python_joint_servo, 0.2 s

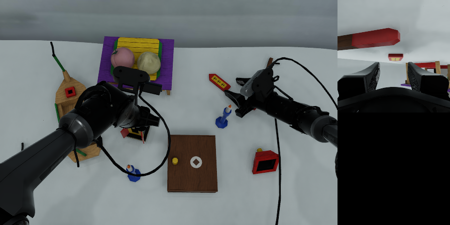R joints -3 146 -86 -72 -43 36, 541 -151 31, 56 66 -50, -77 64 -1, 46. L joints -27 119 -81 6 43 -20, 401 116 121, 24 -5 -97, 19 98 0, 37. Camera 163 18 791, 36 2 -93, 6 -100 0
right.servo_j([-0.058, 2.544, -1.497, -1.250, -0.751, 0.637])
right.gripper.move(0.046)
left.servo_j([-0.469, 2.080, -1.406, 0.111, 0.759, -0.344])
left.gripper.move(0.037)

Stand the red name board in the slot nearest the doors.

right.servo_j([-0.053, 2.550, -1.506, -1.248, -0.744, 0.635])
left.gripper.move(0.038)
